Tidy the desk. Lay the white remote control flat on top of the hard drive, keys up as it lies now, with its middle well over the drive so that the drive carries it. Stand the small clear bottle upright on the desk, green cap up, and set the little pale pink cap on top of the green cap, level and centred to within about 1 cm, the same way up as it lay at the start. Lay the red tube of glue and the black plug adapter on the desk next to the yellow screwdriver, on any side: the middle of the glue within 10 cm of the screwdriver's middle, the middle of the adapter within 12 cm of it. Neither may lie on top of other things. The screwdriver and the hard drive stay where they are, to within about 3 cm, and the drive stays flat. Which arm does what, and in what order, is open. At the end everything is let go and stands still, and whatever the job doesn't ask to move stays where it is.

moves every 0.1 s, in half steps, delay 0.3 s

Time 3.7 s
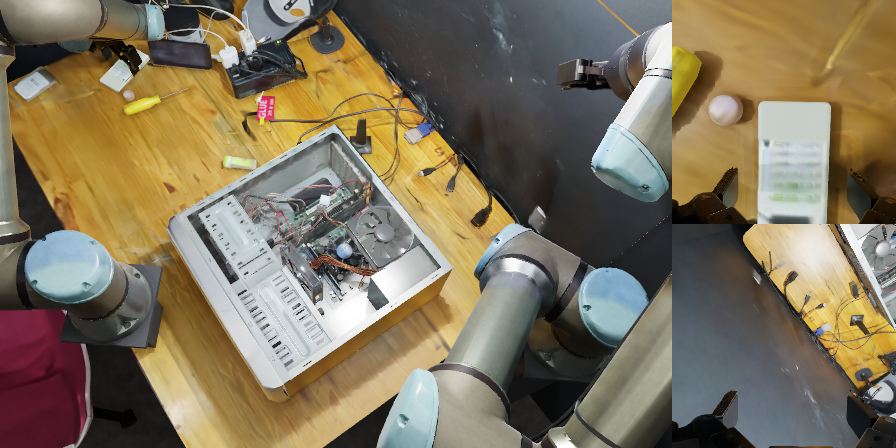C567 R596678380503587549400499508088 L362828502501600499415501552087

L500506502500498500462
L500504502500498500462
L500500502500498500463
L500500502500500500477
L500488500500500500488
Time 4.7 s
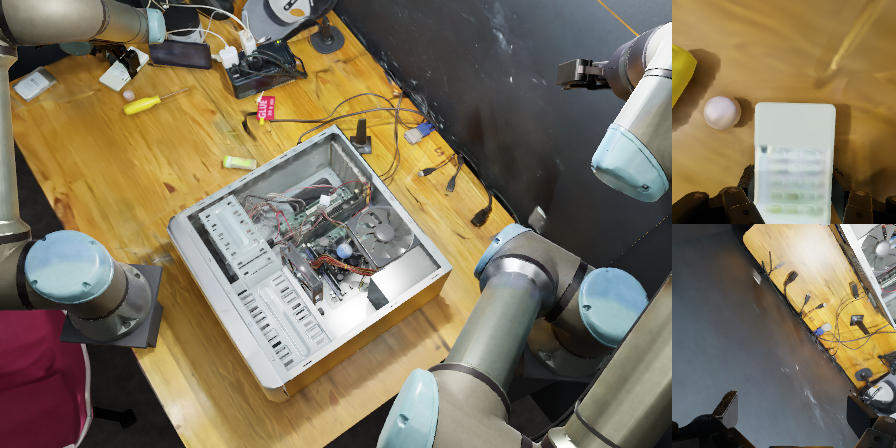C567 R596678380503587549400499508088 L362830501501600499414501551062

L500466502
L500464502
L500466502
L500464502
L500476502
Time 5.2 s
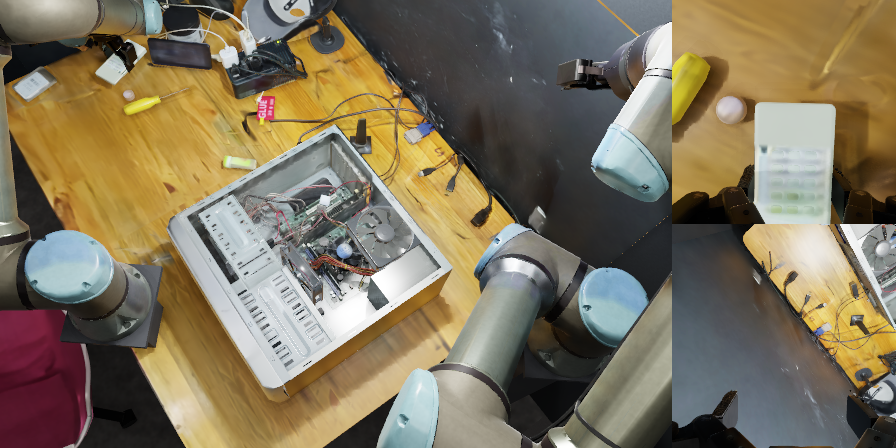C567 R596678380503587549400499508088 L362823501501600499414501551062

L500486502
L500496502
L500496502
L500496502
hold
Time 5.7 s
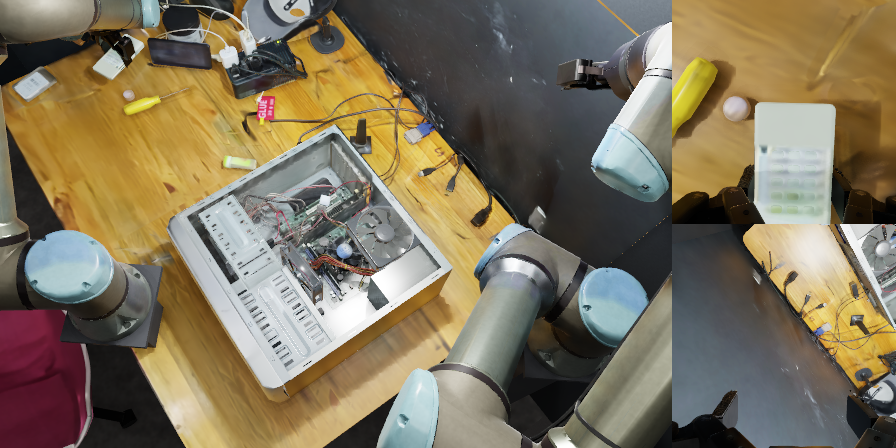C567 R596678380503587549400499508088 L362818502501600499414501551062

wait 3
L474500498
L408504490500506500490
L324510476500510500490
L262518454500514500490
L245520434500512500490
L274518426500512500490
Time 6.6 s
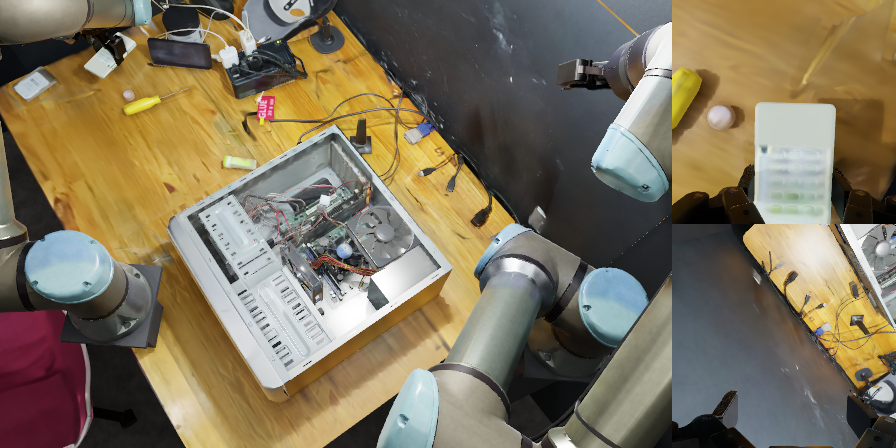C567 R596678380503587549400499508088 L352818501501600500415501553062

L345514441498508500490
L428510469
L481506491
L500506498
L502506498
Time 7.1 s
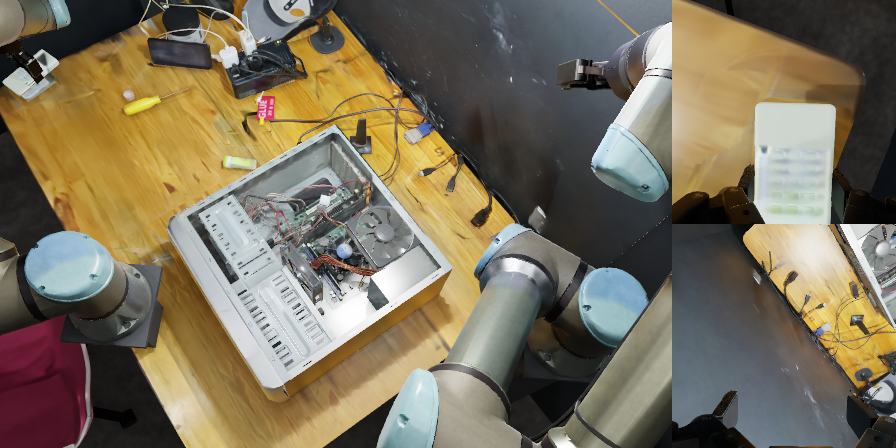C567 R596678380503587549400499508088 L306820489501600500420501560062

L503506496
L503506496
L502506498
hold
hold
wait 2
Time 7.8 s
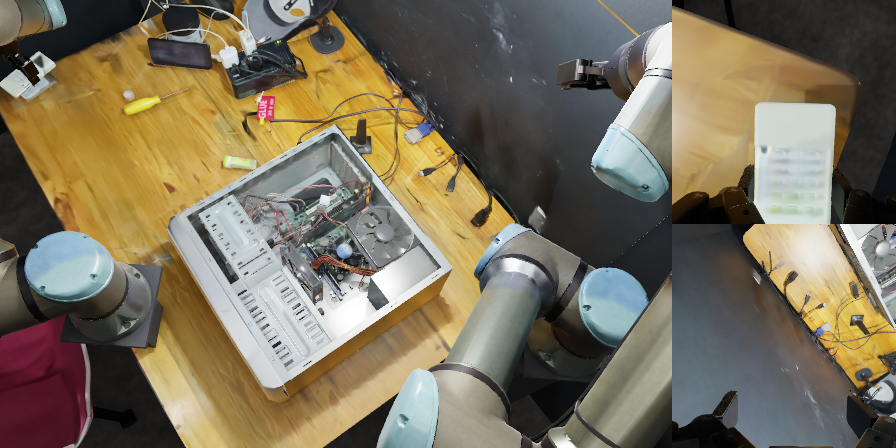C567 R596678380503587549400499508088 L305821488501600499420501560062

L500504500
L500510500
L500518500
L500520500
L500516500
L500512500
L500510500
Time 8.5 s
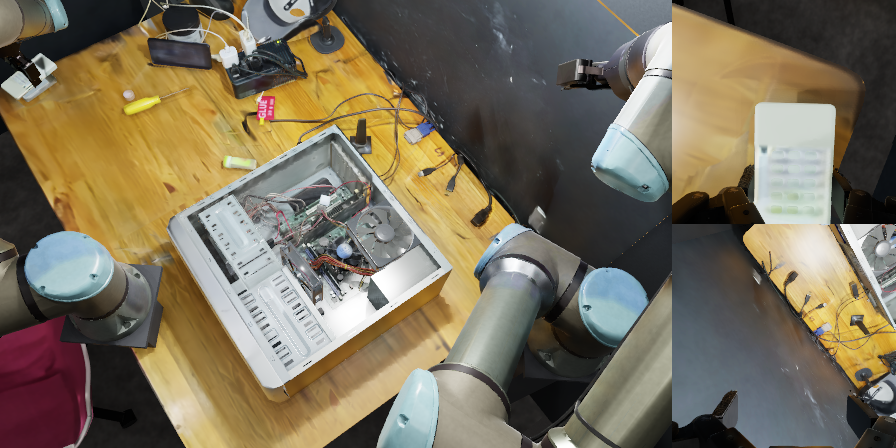C567 R596678380503587549400499508088 L305823488501600499420501560062

L500508500500500500516
L500504500500500500516
L500502500500500500516
L500500500500500500509
L500490500
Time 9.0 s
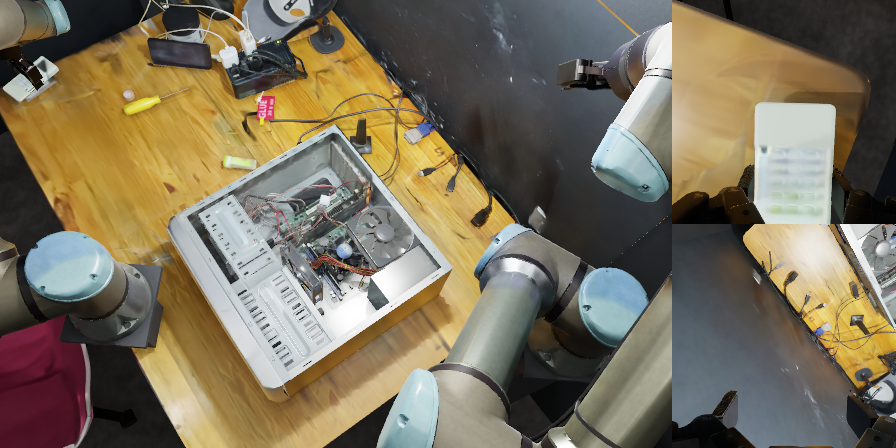C567 R596678380503587549400499508088 L305825488501600499420501560065

L500476500
L500466500
L500462500
L500476500
L500486500
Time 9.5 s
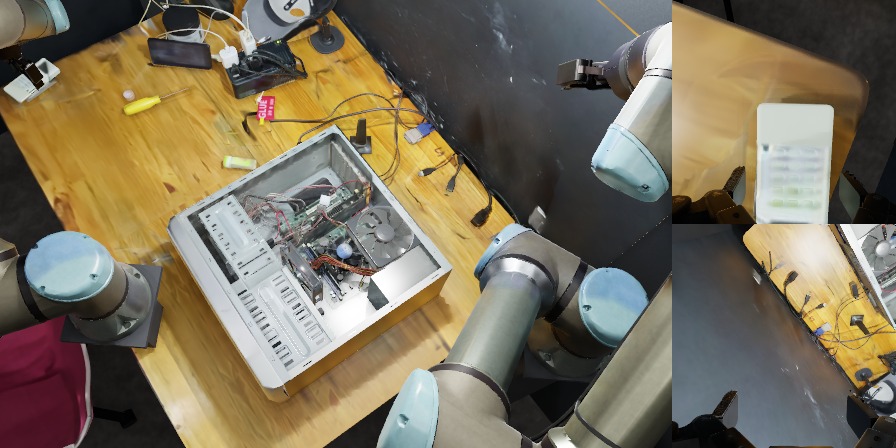C567 R596678380503587549400499508088 L305823488501600499420501560077

L500496500
L500496500
hold
hold
hold
hold
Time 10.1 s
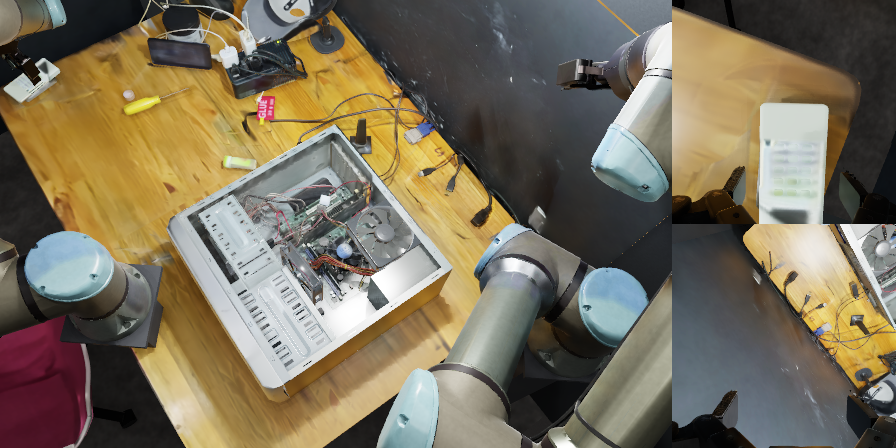C567 R596678380503587549400499508088 L305820488501600499420501560077

L510498503
L537496512500498500500
L580490522500494500500
L625486531500490500500
L663482534500488500500
L696480531502486500500
L719476522502484500500
L738474507500482500500
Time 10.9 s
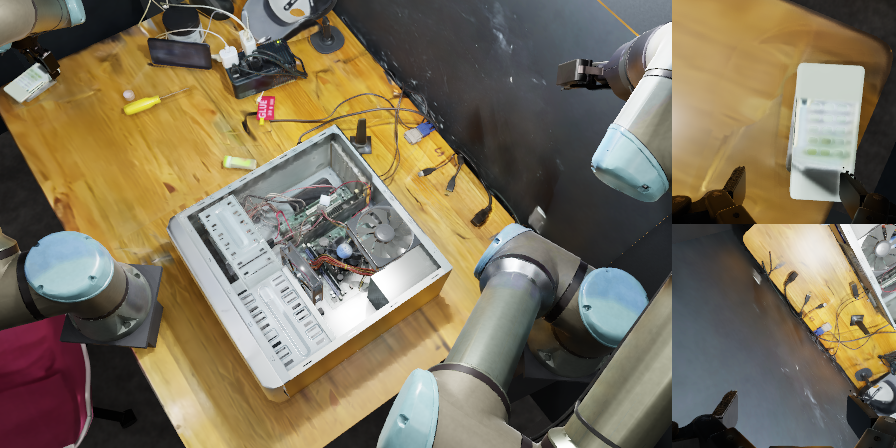C567 R596678380503587549400499508088 L321818492501600499418501557077

L748474490500482500500
L751474471500482500500
L745474454500482500500
L732474437500482500500
L713478425500482500500
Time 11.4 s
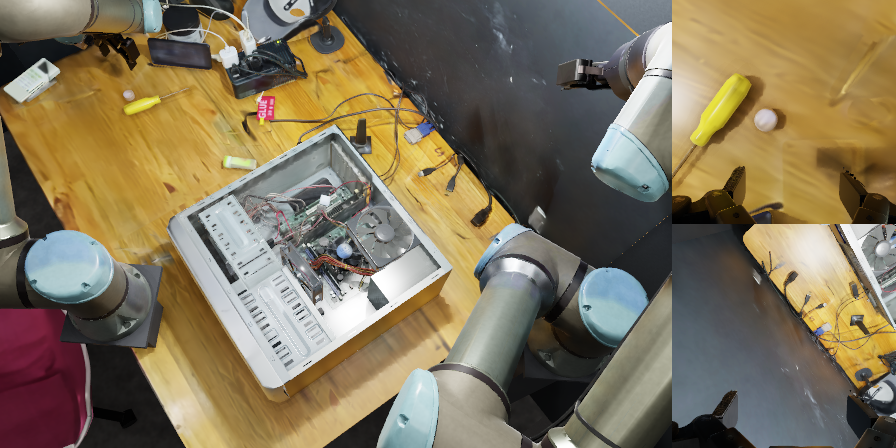C567 R596678380503587549400499508088 L372813494501600499411501546077

L693480415502482500500
L666482416500484500500
L638484417500486500500
L610488429500488500500
L579492443500492500500
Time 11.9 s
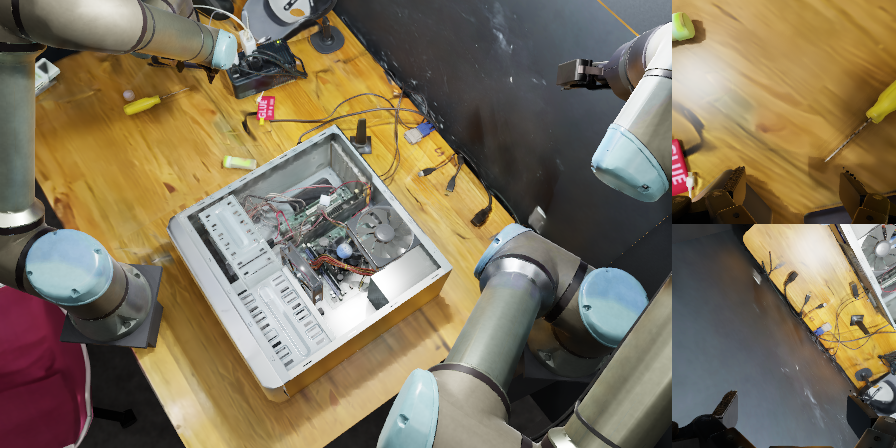C567 R596678380503587549400499508088 L421807478500600499405501533077

L548494465
L520496485
L507500497
hold
hold
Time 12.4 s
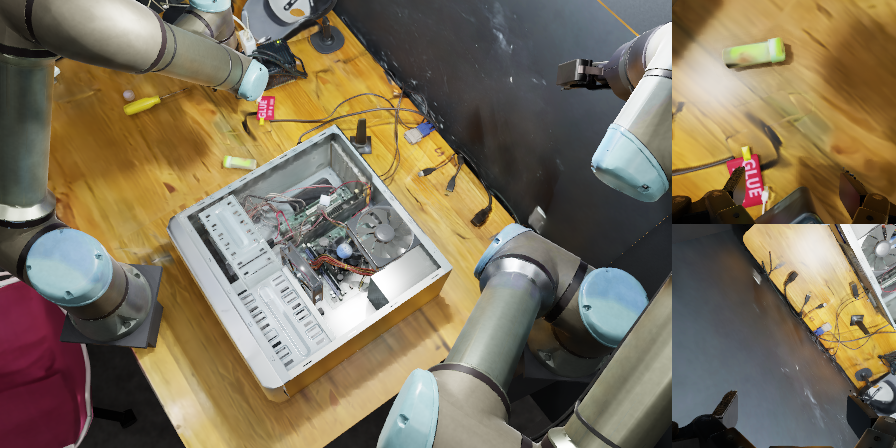C567 R596678380503587549400499508088 L440805465500600499403500526077

hold
L523524509500492498500
L567580526500478500500
L608634536500466500500
L601632529500470500500
L555576512500484500500
L514522502
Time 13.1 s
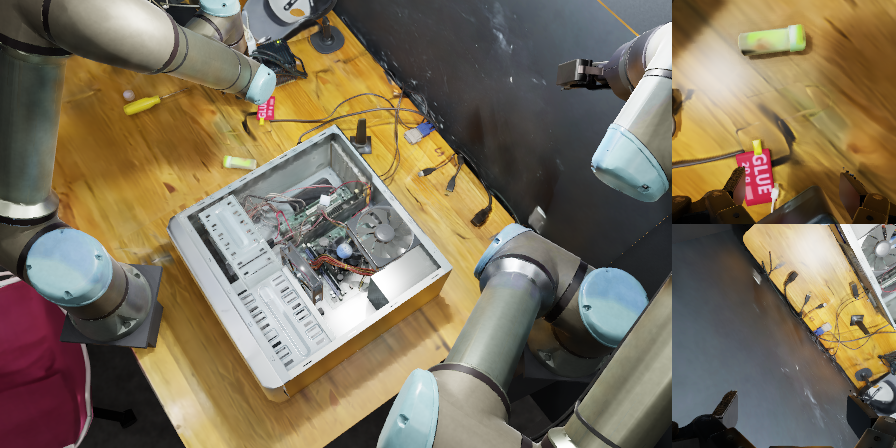C567 R596678380503587549400499508088 L448813468501600500402501518077

hold
hold
hold
L498506502500496500492
L498512502500492500492
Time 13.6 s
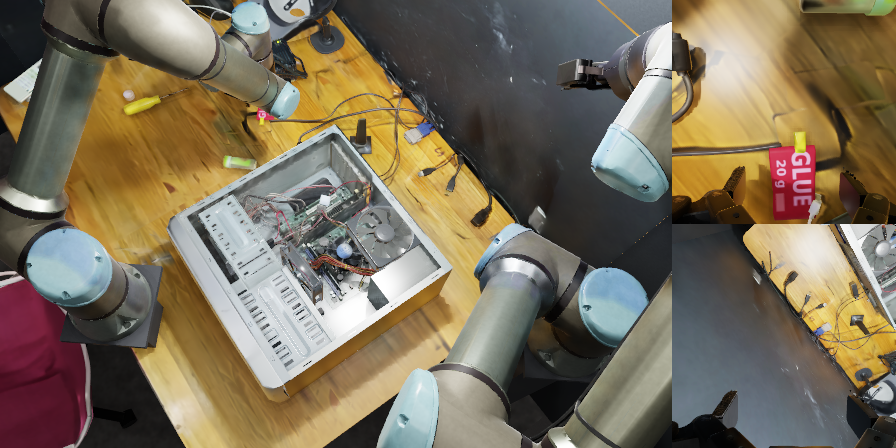C567 R596678380503587549400499508088 L458826470501600500400501508077

L496518501500488500492
L496520501500488500500
L496522501500492500500
L498524502
L498524500
L498522500
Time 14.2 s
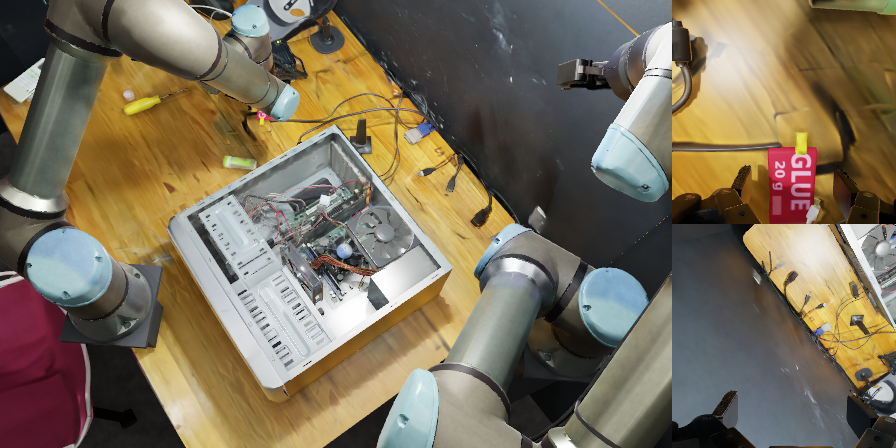C567 R596678380503587549400499508088 L457828471501600500400501502069

L498516500
L498512500
L498508500500500500463
L498506500500500500463
L498502500500500500463
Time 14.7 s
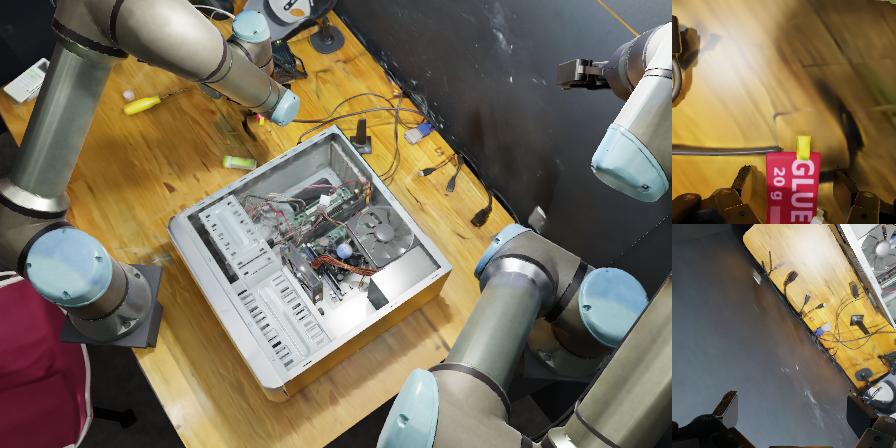C567 R596678380503587549400499508088 L457832471501600500400501501069

L498502500500500500477
L498502498500500500487
L498502498500500500488
L498502498500500502488
hold
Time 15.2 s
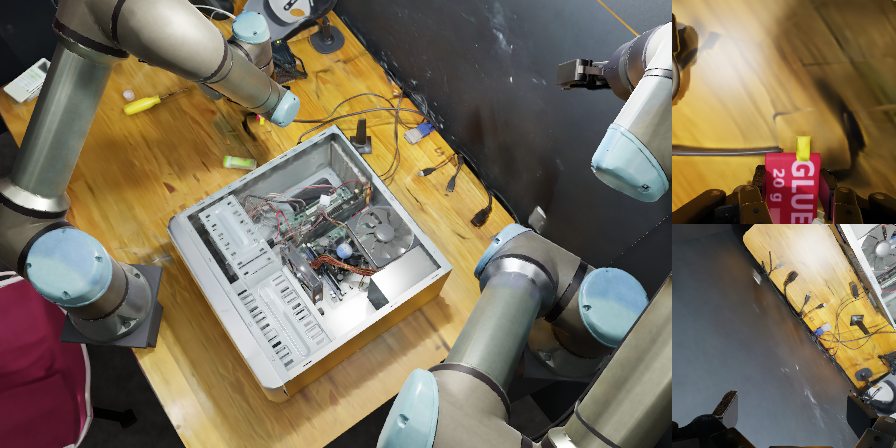C567 R596678380503587549400499508088 L457833471501600500400501502045

hold
hold
hold
hold
hold
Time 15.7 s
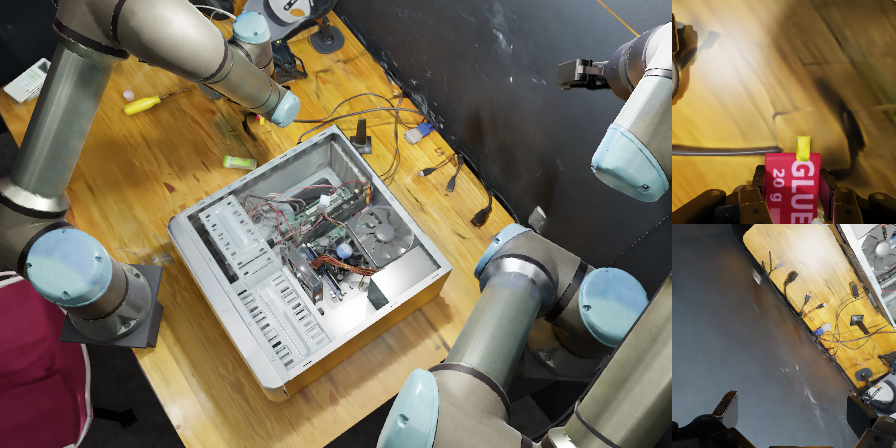C567 R596678380503587549400499508088 L457833471500600500400500502045

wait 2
L500492498
L500484498
L500476498
L502472500
L502470500
L502470500
L502470502
L502472502
L502480502
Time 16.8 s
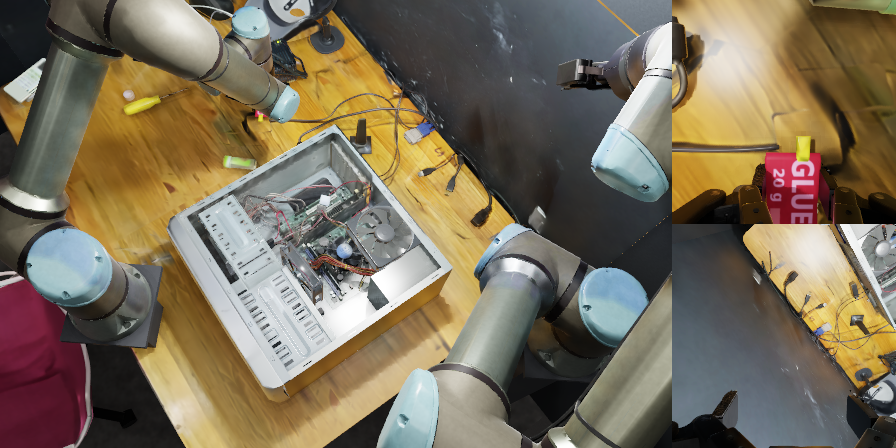C567 R596678380503587549400499508088 L457828470500600500400500501045

L502490500
hold
hold
L502496500
L502496500
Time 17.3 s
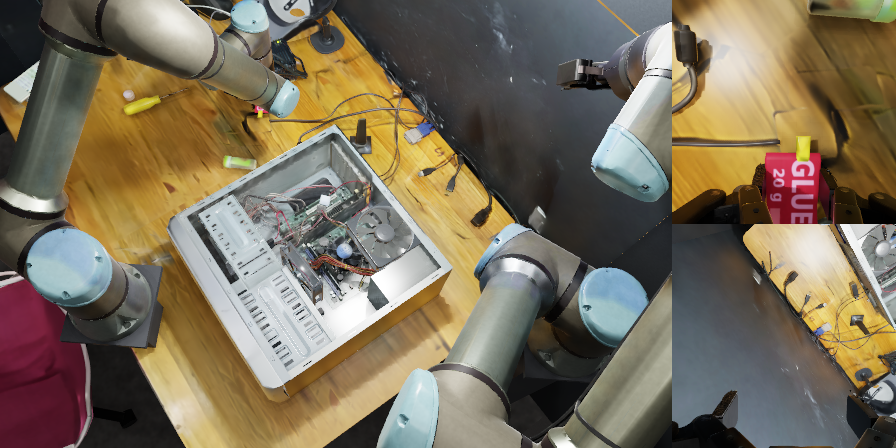C567 R596678380503587549400499508088 L457824471500600500400500501045

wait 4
L489496492500504500490
L459490474500518500490
L423480448500536500490
L399474430500548500490
L404474427500546498490
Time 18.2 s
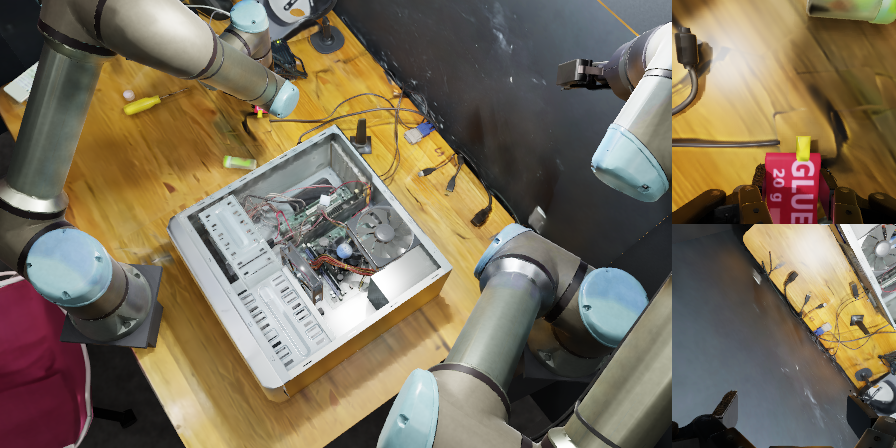C567 R596678380503587549400499508088 L456824470500600500400500503045

L431482445498532498490
L468492473498516500490
L491498493
hold
hold
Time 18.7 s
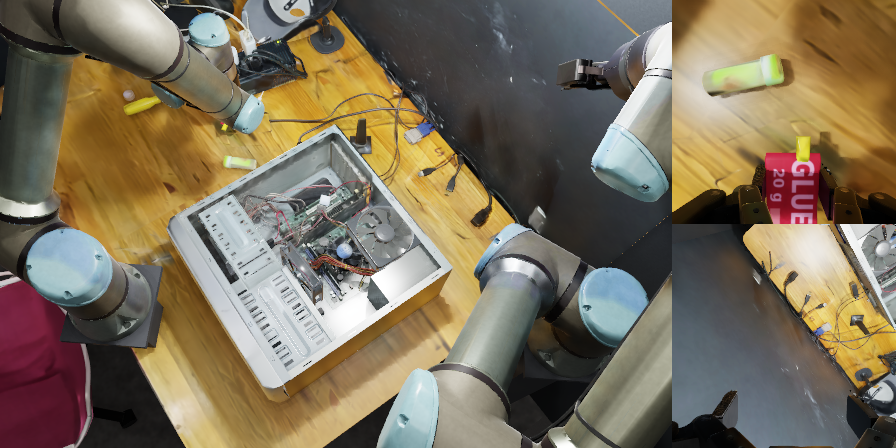C567 R596678380503587549400499508088 L438819457501600500405501532045

hold
L496500501
L487502504500506500490
L471504508500512500490
L454508509500520500490
L440512511500524500490
L428516509500530500490
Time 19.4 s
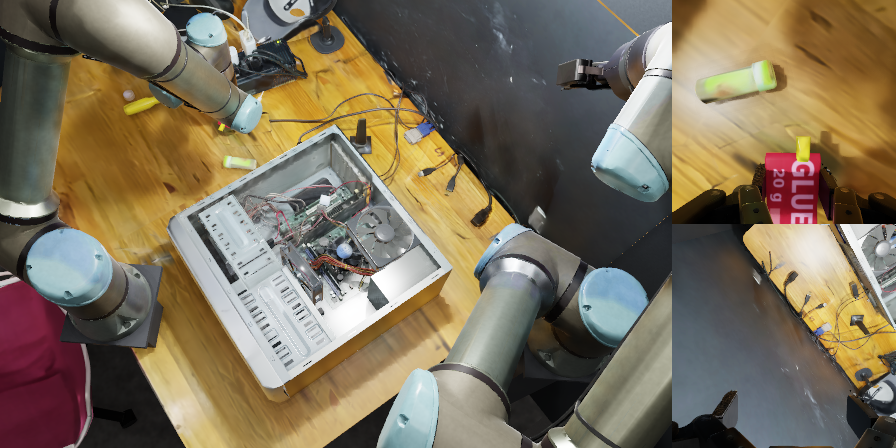C567 R596678380503587549400499508088 L436819456500600499406500535045

L420516510500534500490
L412518507500536500490
L408518507500538500490
L406518504500540500490
L407516500498540500490
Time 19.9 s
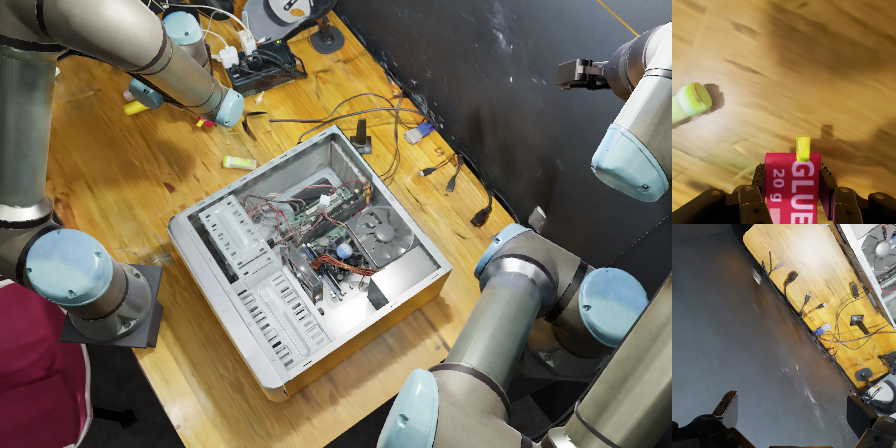C567 R596678380503587549400499508088 L422821459500600500416500555045

L410516497498538500490
L414516493498536500490
L422516492500534500490
L432514492500528500490
L443512491500524500490
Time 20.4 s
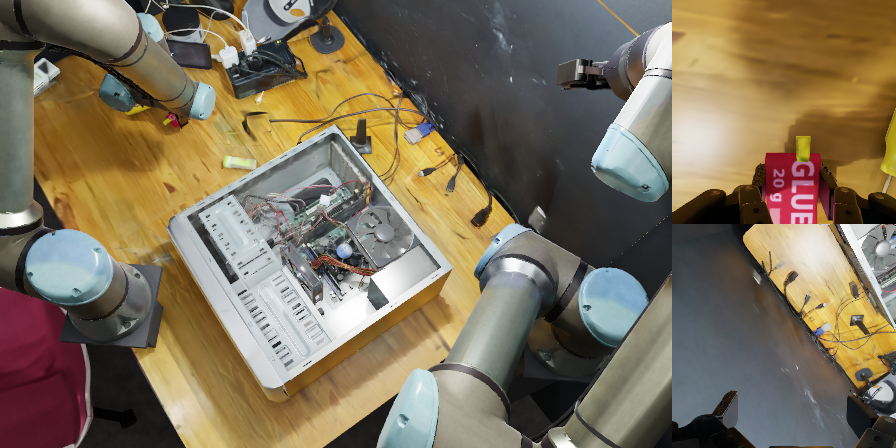C567 R596678380503587549400499508088 L402824460501600500437501577045

L456510494500518500490
L473508494498512500490
L486506496
L494504497
L498504498
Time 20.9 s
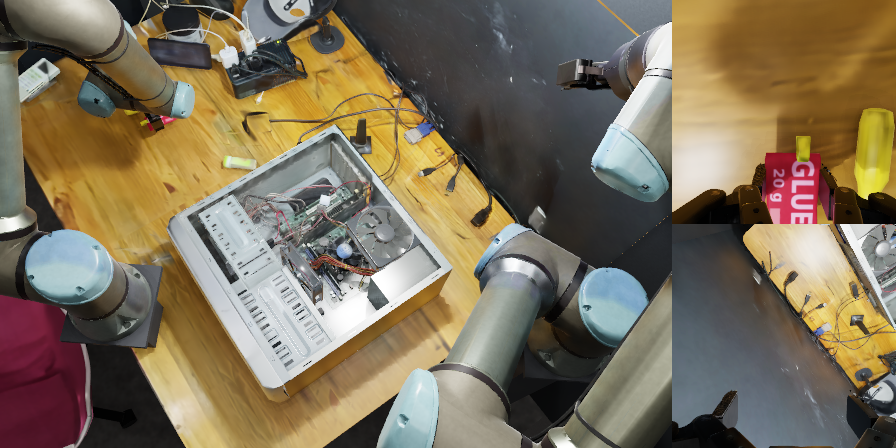C567 R596678380503587549400499508088 L389826459501600500453500588045

hold
L500504498
hold
hold
hold
hold
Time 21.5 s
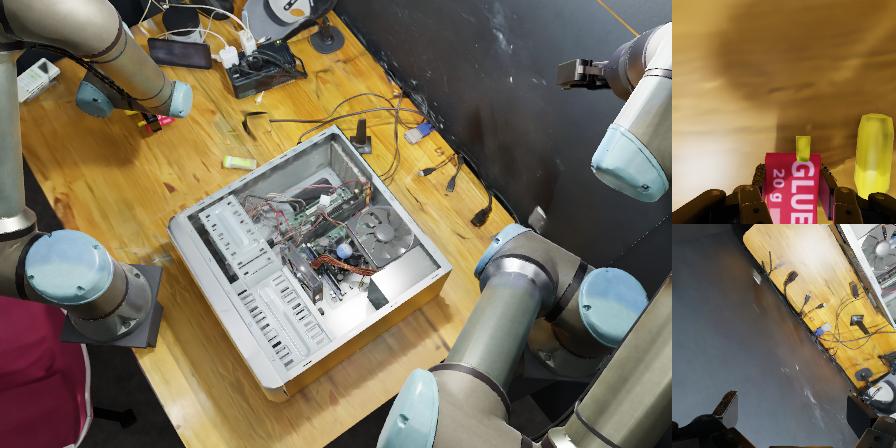C567 R596678380503587549400499508088 L388827459501600499454501589045

L500506500
L500512500
L500518500
L500518500
L500514500
L500510500
L500510500
L500508500502500500516
L500504500502500500516
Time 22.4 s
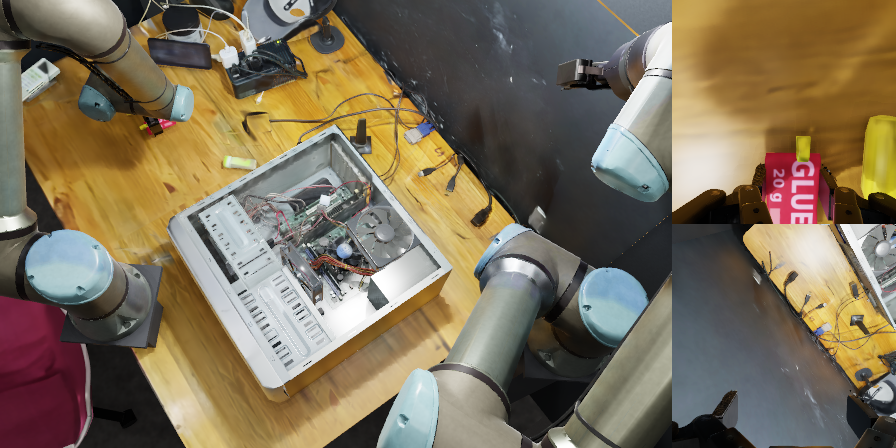C567 R596678380503587549400499508088 L388830459501600499454501589045

L500500500500500502516
L500500500498500502509
hold
hold
hold
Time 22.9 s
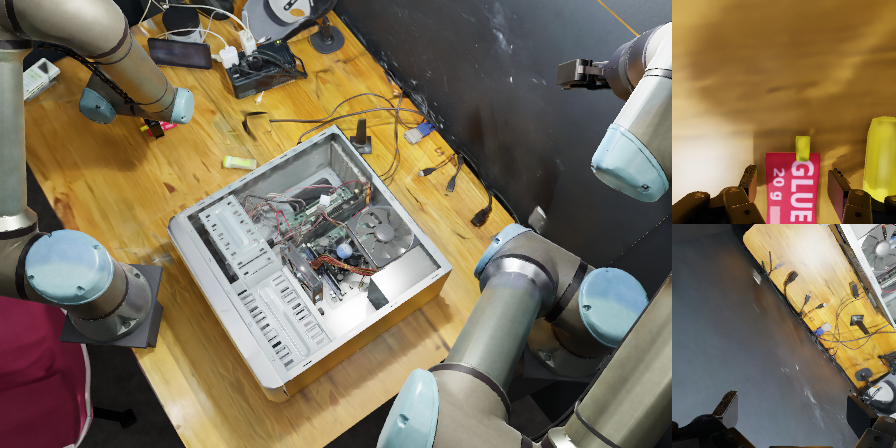C567 R596678380503587549400499508088 L388831459500600499454501589061

hold
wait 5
L500486500
L500476500
L500466500
L500468500
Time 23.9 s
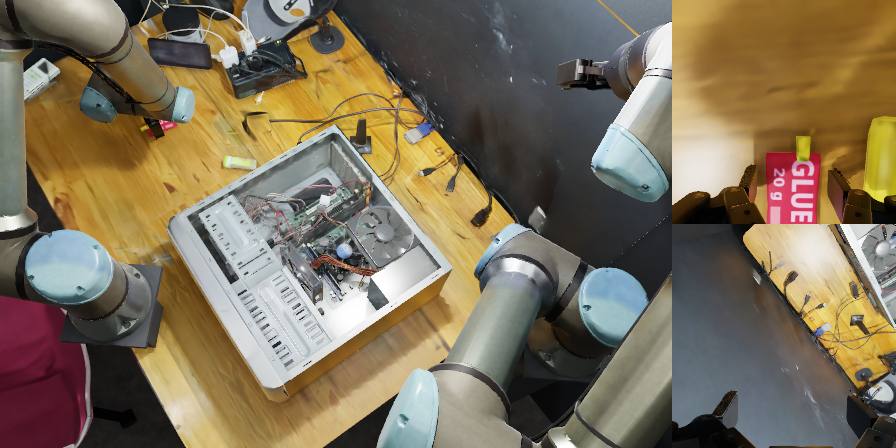C567 R596678380503587549400499508088 L388831459500600499454501589060

L500478500
L500492500
hold
hold
L508498501
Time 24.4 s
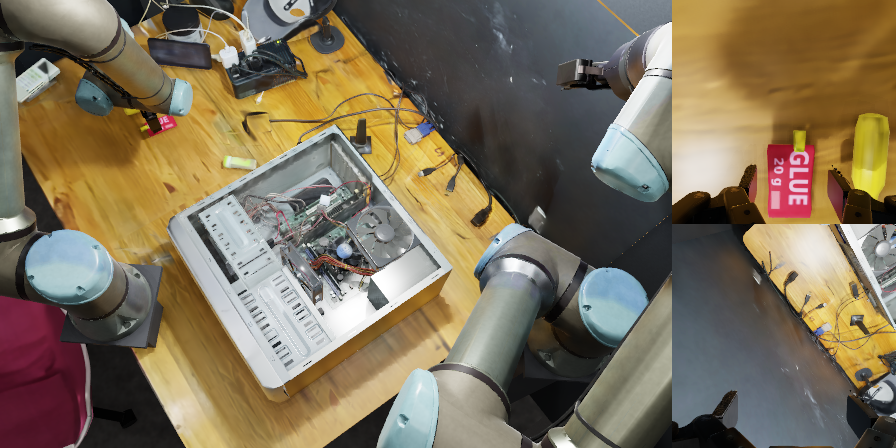C567 R596678380503587549400499508088 L388825459500600499454501589060

L535490509
L574478519496500499500
L617462530492502501500
L653446529488502500500
L687430522488502502500
L710414505485502504500
L729398485485504508500
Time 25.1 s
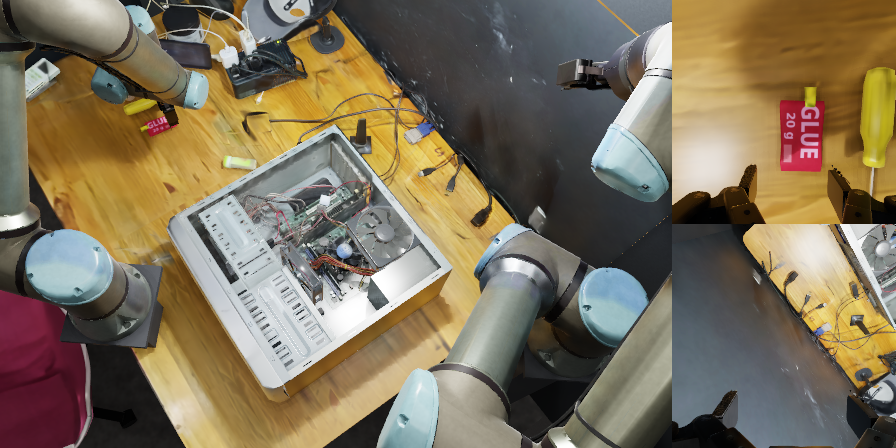C567 R596678380503587549400499508088 L402821462500600495455504589060

L736384462484504510500
L736374436486502512500
L726368410488502514500
L709364389489502517500
L686364378491504517500
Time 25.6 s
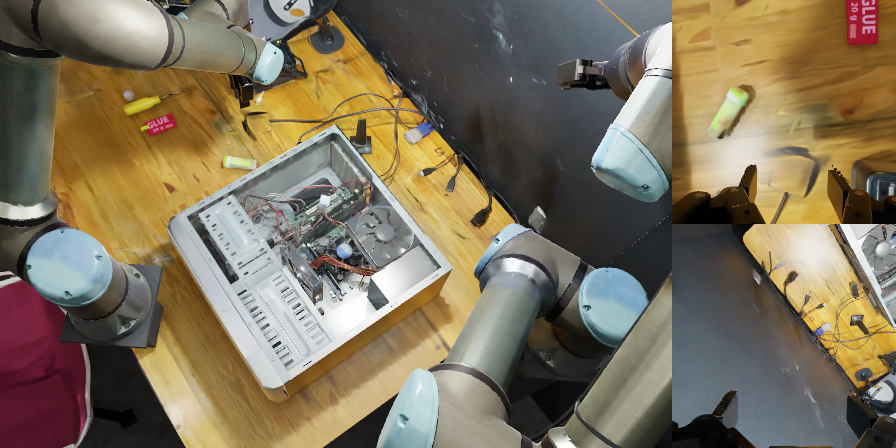C567 R596678380503587549400499508088 L450800460494599484456512589060

L656370374494504515500
L625382377496504514500
L595400391498502512500
L567424415499500510500
L540452445499500506500
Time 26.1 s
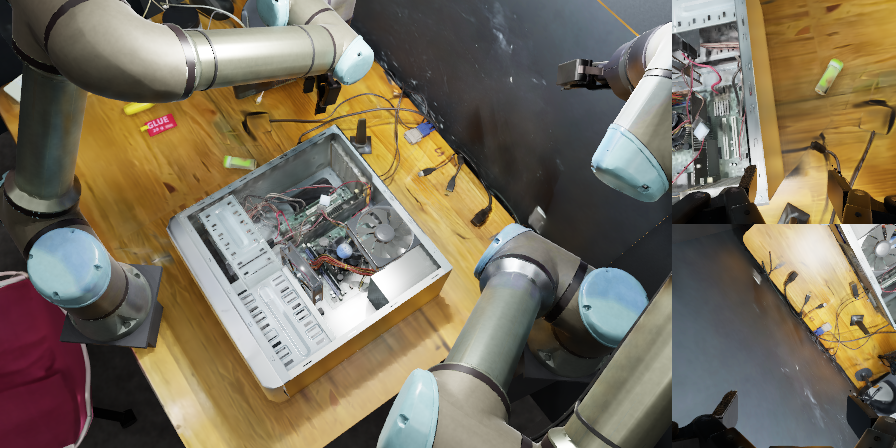C567 R596678380503587549400499508088 L493770435482596477457513589060

L516478476
L503494494
hold
hold
hold
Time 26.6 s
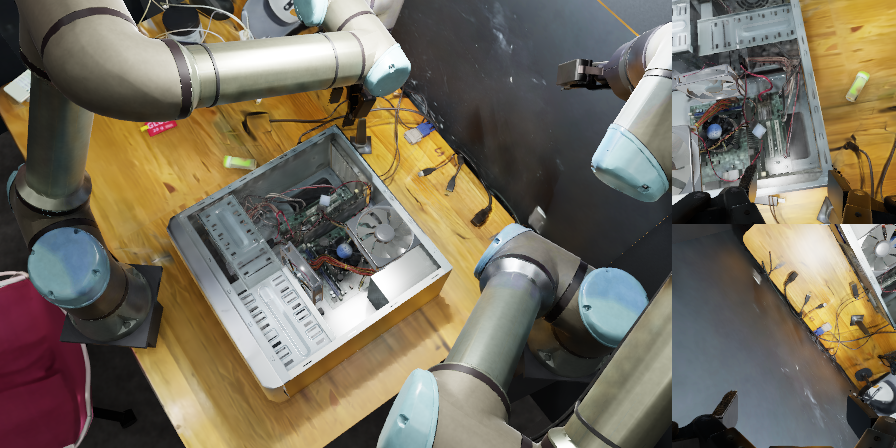C567 R596678380503587549400499508088 L504757420476594476457512590060

L512514500500500502500
L540554502499502506500
L577612499500502514500
L602670493501504520500
L610712480500504524500
L599732470500506524500
L581728461503506523500
L554696462503506519500
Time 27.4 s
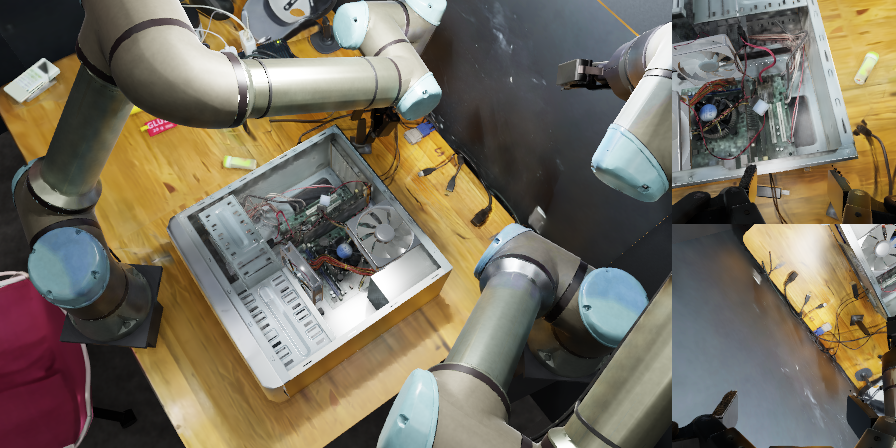C567 R596678380503587549400499508088 L518778420468592477457508590060

L531634470502504512500
L510564487501502506500
L503518496
hold
hold
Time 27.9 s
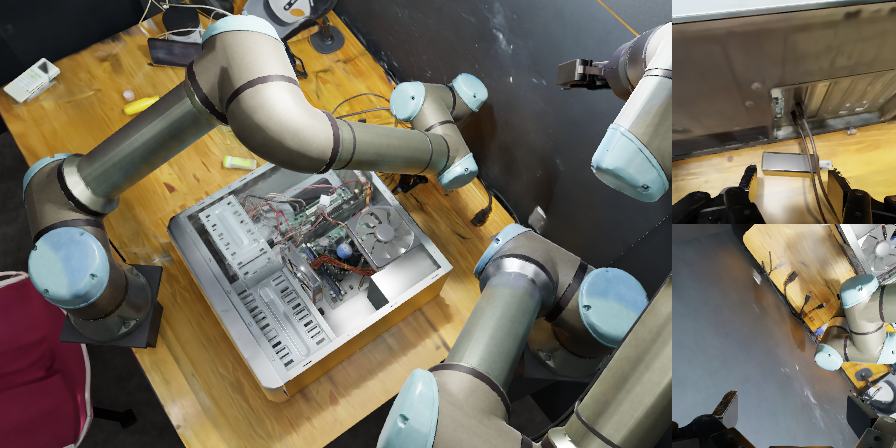C567 R596678380503587549400499508088 L532819413455587479460501592060

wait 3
L498502500500500500519
L500502500500500500519
L494510497500500500519
L490518497500502500508
L484524496
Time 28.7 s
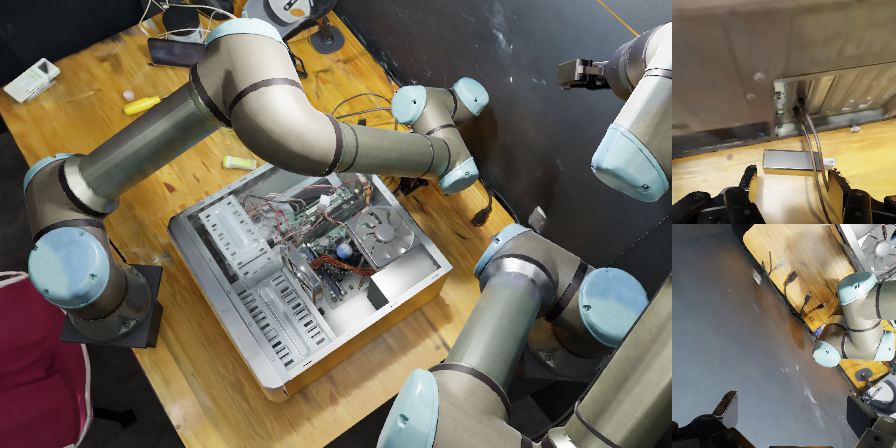C567 R596678380503587549400499508088 L533820413454587480461500592066

L484526496500504500500
L484524496
L486522496
L490516497
L492512497
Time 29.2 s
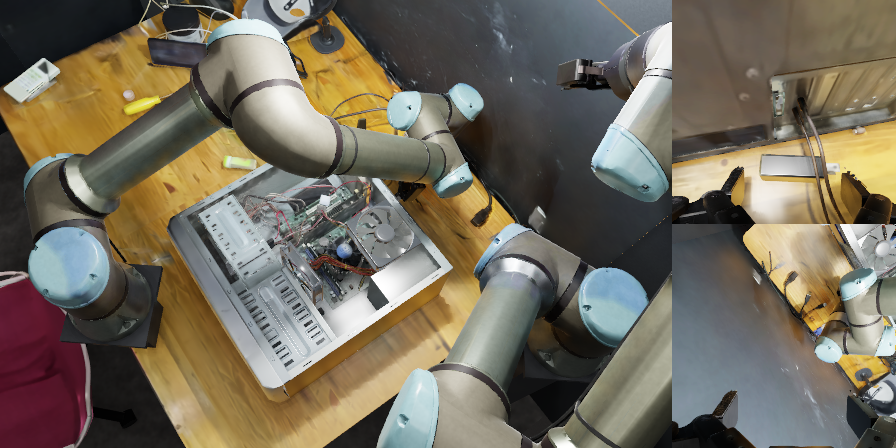C567 R596678380503587549400499508088 L530824412454587481462500592079

L494508497500500500467
L496504497500500500467
L498502500500500500467
L500500500500500500481
L507492495500500500487
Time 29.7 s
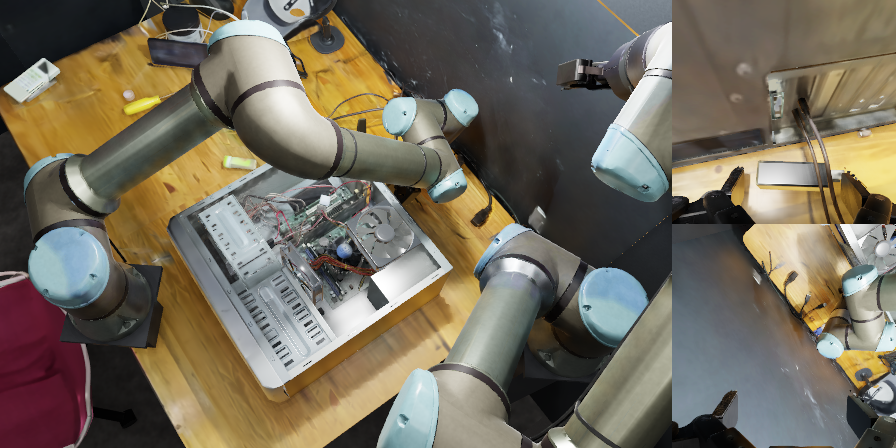C567 R596678380503587549400499508088 L529827411454587481462500593072

L514486490500500500487
L520478485500500500487
L522474485
L522472487
L522474487
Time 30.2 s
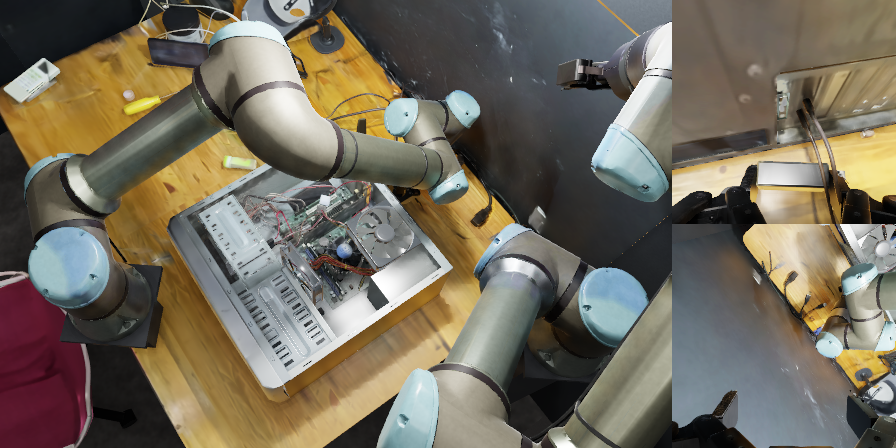C567 R596678380503587549400499508088 L529826410453586481462500593059

L522474487
L522474485
L516482490
L509488495
L502494500
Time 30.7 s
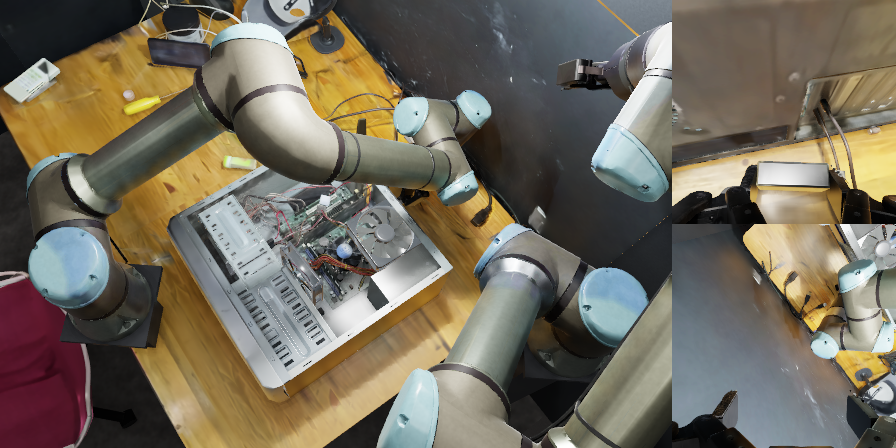C567 R596678380503587549400499508088 L534821407453586481462500593059

L502494500
L502496500
L502496500
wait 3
L496480514
L479424547503500494490
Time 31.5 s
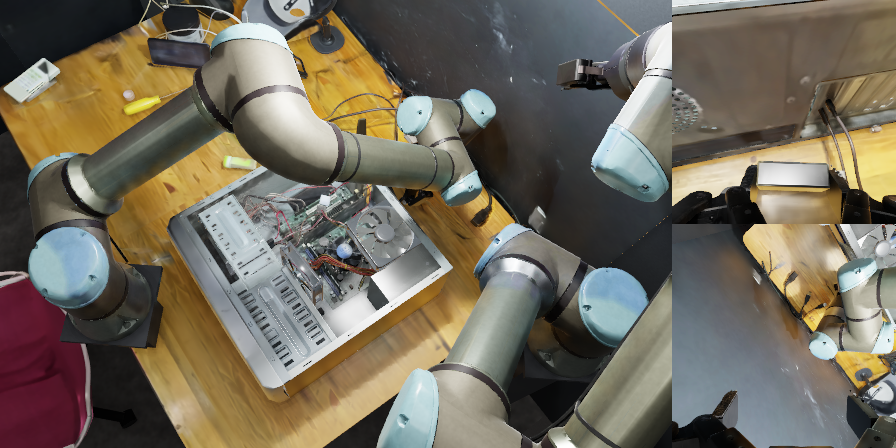C567 R596678380503587549400499508088 L535819406454587481462500593059

L449344596506498487490
L411274634511496481490
L431338597508498487490
L405322597510498487490
L368304598514496488490
